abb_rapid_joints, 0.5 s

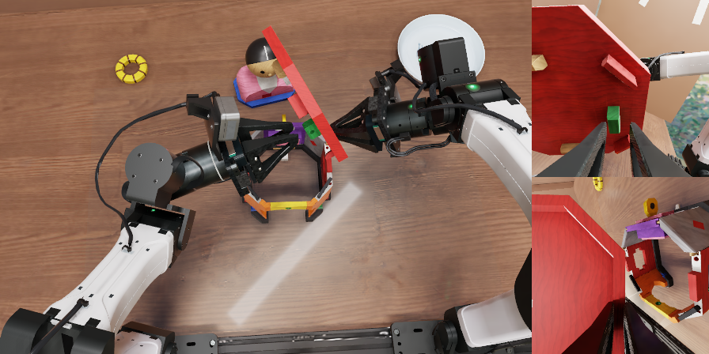R joints 6 96 68 -44 -60 35, 333 -68 187, 11 87 -49, -27 -45 -85, 10. L joints -17 77 31 59 56 -30, 282 18 292, 26 -96 13, -91 -20 35, 21. Camera 30 52 850, 33 0 -94, -6 -100 -2
T_ROB_R: MoveAbsJ [6.1,95.6,68.0,-43.6,-60.3,34.9], vmax, fine, tool0;
T_ROB_R: g_MoveTo 10.2;
T_ROB_L: MoveAbsJ [-17.4,77.4,30.7,58.7,55.9,-30.3], vmax, fine, tool0;
T_ROB_L: g_MoveTo 20.8;

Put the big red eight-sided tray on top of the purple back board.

T_ROB_R: MoveAbsJ [9.3,91.5,74.5,-51.1,-47.1,31.7], vmax, fine, tool0;
T_ROB_R: g_MoveTo 0.0;
T_ROB_L: MoveAbsJ [-11.0,73.9,22.9,60.3,60.1,-43.9], vmax, fine, tool0;
T_ROB_L: g_MoveTo 60.3;
